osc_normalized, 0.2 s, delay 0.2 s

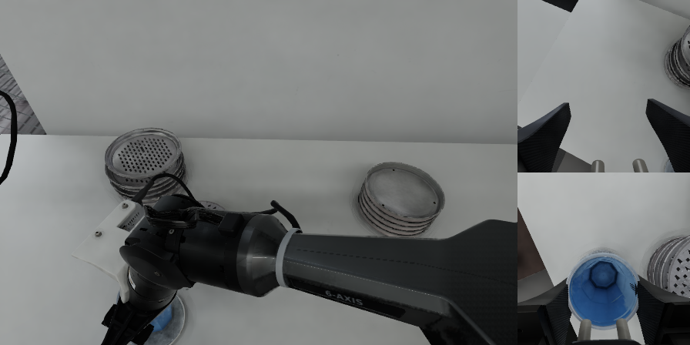R 196 188 63, 13 33 -94, 93 -37 0, 62. L 265 436 179, 45 23 -86, 46 -89 0, 91. Camera 23 48 496, 70 -3 -71, -1 -100 3

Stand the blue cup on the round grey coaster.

[0.000, 0.000, 0.000, 0.000, 0.000, 0.000, -0.92, 0.047, -0.092, -0.028, 0.013, 0.053, -0.144, -0.08]
